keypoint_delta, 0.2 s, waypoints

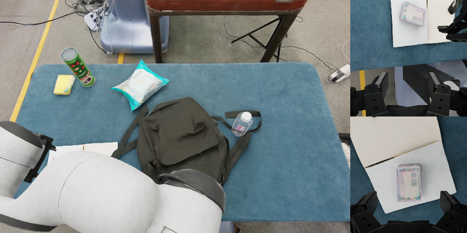R -435 697 139, 0 100 -1, -26 0 -97, 80. L -595 570 26, 40 91 2, 91 -40 3, 50. Camera 867, -1 92 40, 100 1 0

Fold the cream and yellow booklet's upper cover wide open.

R498501500498500496500500505 L500500500496502500504498500
